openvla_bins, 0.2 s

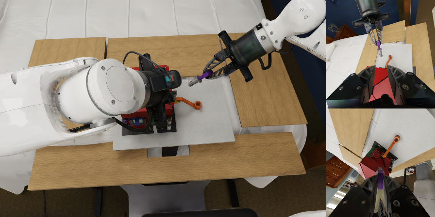R 130 -100 588, -69 38 62, 48 88 0, 11. L 19 -54 519, 48 -14 87, 26 96 1, 27. Camera 735, 0 -44 -90

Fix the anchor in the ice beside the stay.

129 135 144 130 165 115 0 105 138 114 106 109 147 85
